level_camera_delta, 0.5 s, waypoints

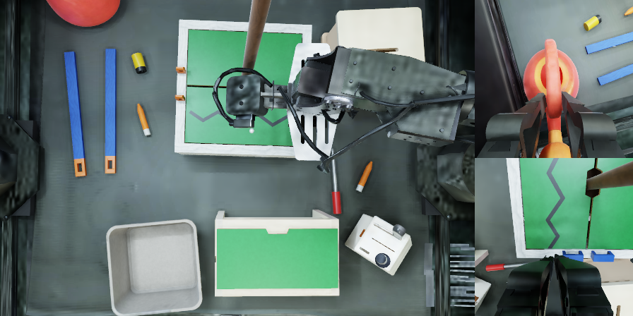R 115 537 85, 0 100 0, 2 0 100, 0. L -310 565 341, 34 94 -6, -28 4 -96, 17. Camera 701, 3 100 3, 100 -3 0

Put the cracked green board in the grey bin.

R480536501500500500500 L492456493501504494513
